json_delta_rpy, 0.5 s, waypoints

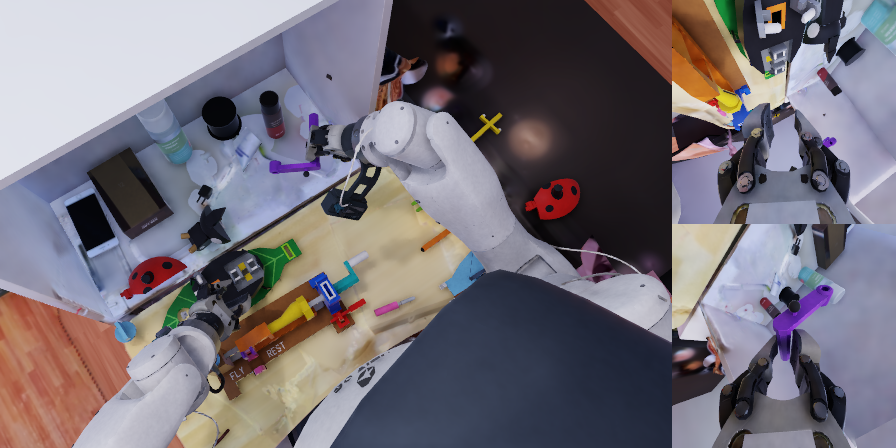R 490 -165 282, 56 33 -76, 42 68 60, 16. L 388 90 165, 43 -52 -74, 88 5 47, 28. Camera 131 39 1150, 25 -17 -95, -57 -82 0

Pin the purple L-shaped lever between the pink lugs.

{"right": {"grip": 0.00}, "left": {"position": {"x": -35.5, "y": -94.3, "z": -5.6}, "rotation": {"roll": 8.5, "pitch": -14.2, "yaw": -27.0}, "grip": 0.23}}
